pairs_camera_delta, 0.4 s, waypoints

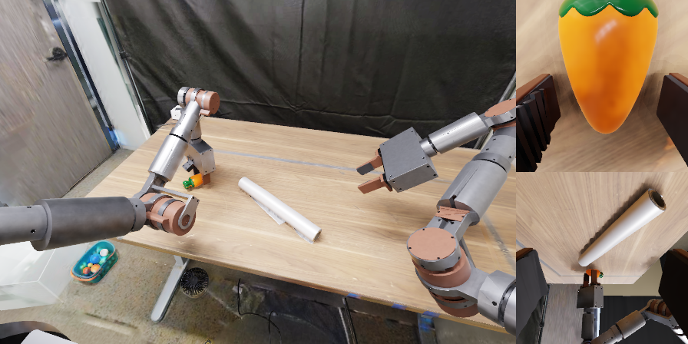R 270 16 625, -65 45 61, -25 63 -74, 64. L -196 12 855, 0 76 65, -63 -51 59, 57. Base. Head 14 40. Camera 592, 0 -76 -65

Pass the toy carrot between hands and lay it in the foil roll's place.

R: position x=-1 y=-1 z=+1 rotation rx=+0.3 ry=+0.1 rz=+0.1 grip=-1 | L: position x=-1 y=+0 z=-1 rotation rx=-0.7 ry=+0.2 rz=+0.6 grip=-11 | base forward=+0 left=+0 turn_left=+0.0
